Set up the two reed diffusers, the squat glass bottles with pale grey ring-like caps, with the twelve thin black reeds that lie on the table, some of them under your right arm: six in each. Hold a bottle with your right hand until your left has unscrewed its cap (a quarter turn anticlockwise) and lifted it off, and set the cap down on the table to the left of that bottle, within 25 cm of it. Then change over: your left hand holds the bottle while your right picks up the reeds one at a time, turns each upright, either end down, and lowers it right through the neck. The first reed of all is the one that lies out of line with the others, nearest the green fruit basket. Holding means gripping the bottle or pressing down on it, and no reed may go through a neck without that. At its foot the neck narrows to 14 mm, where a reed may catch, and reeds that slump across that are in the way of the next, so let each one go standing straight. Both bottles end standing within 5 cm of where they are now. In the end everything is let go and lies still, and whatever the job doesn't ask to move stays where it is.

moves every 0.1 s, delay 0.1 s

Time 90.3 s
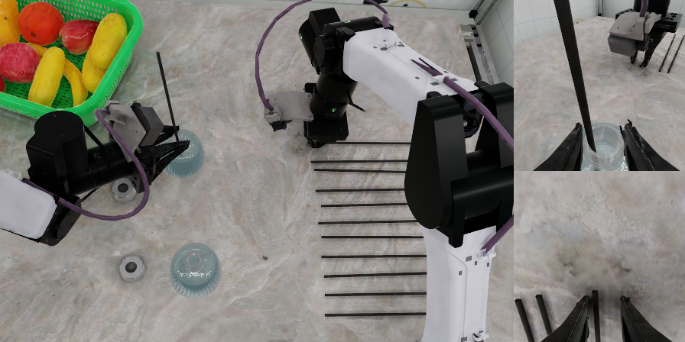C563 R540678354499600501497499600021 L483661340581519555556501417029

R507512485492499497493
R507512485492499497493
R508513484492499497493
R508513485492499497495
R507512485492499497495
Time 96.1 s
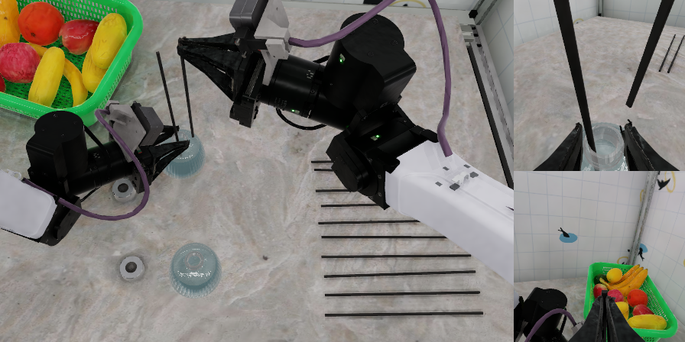C563 R487596332405496532532487594003 L483661340581519555556501417029

R501482493505500505500
R501483493505500504500
R501484493505500504500
R501484493505500504500
R501484493505500504500
R501484493505500504500
R501484493505500504500
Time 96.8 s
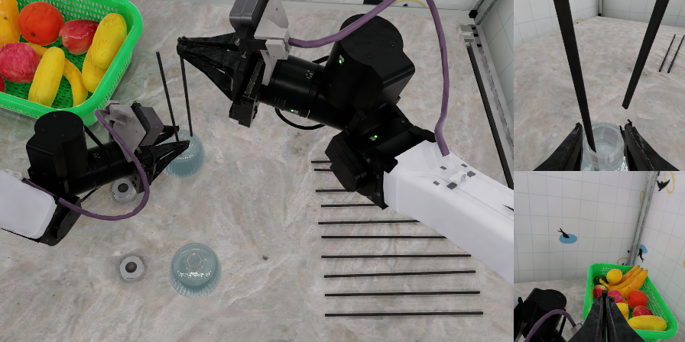C563 R487595332405495532532486594003 L483661340581519555556501417029

R501485494504500504500
R501486495503501503500
R502488496503501502500
R502490496
R503490496
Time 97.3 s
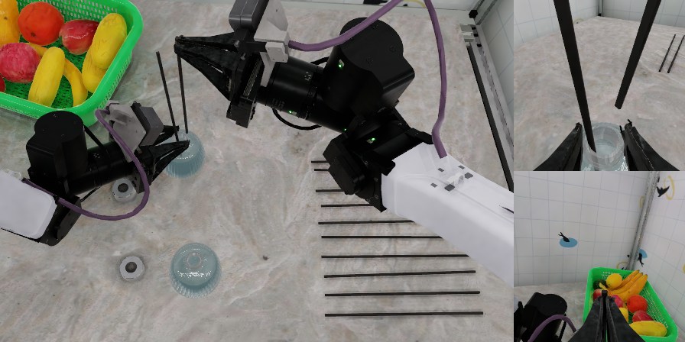C563 R486594331405493532533485593003 L483661340581519555556501417029

R503490496
R503490496
R503489496
R503489496
R502490496
R502491497
R502491497
R502491496
R502491496
R502491497
R502491497
R502491496
R502491496
R502491496
R499495497
R497498498501499501500
R495501499
